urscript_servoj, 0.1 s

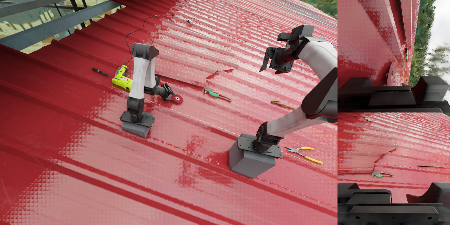R joints 0 72 71 -41 -1 1, 337 -323 318, 75 2 -66, 1 -100 -2, 74. L joints -5 125 25 62 29 -57, 319 188 23, 64 -54 -55, 28 -50 82, 46. Camera -421 19 717, 63 18 -75, 27 -96 0
servoj([0.0073, 1.2513, 1.2361, -0.7087, -0.0170, 0.0170]) # right
rq_move(0) # right
servoj([-0.0829, 2.1820, 0.4285, 1.0755, 0.5056, -0.9976]) # left
rq_move(98) # left

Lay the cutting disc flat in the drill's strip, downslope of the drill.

servoj([-0.1028, 1.2221, 1.0777, -0.5996, -0.0451, 0.0199]) # right
servoj([-0.0440, 2.1430, 0.3784, 1.0686, 0.5357, -0.9721]) # left
rq_move(100) # left
